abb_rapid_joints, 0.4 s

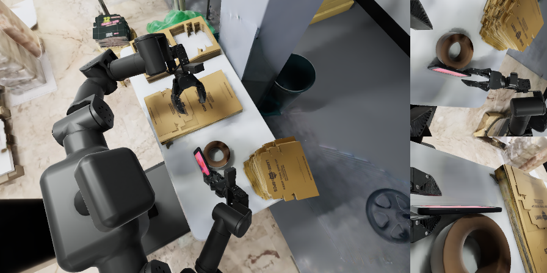R joints -13 -29 32 -112 5 50 79, 302 -13 54, -27 71 -65, 93 0 -38, 31. L joints -13 58 4 -127 21 66 -89, 347 227 281, -3 -75 -66, -91 -25 33, 108. Camera 242 -102 1030, 12 27 -96, 91 -42 0
T_ROB_R: MoveAbsJ [-12.6,-29.3,32.2,-111.7,4.6,49.8,78.7], vmax, fine, tool0;
T_ROB_R: g_MoveTo 30.6;
T_ROB_L: MoveAbsJ [-12.9,58.2,4.2,-127.5,21.4,66.3,-89.0], vmax, fine, tool0;
T_ROB_L: g_MoveTo 108.0;

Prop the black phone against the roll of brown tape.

T_ROB_R: MoveAbsJ [-13.1,-31.3,30.1,-113.0,3.7,50.3,80.8], vmax, fine, tool0;
T_ROB_R: g_MoveTo 31.5;
